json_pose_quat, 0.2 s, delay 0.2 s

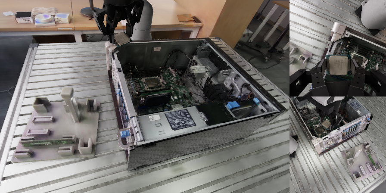R 301 0 250, -25 -4 -97, -74 65 16, 51. Camera 713 127 466, -67 -4 -74, -19 97 12
{"arm": {"position": [0.301, 0.000, 0.250], "rotation": [0.122, 0.416, -0.900, -0.032], "gripper": 0.051}}

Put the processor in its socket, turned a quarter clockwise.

{"arm": {"position": [0.250, 0.097, 0.225], "rotation": [0.104, 0.272, -0.957, 0.004], "gripper": 0.011}}
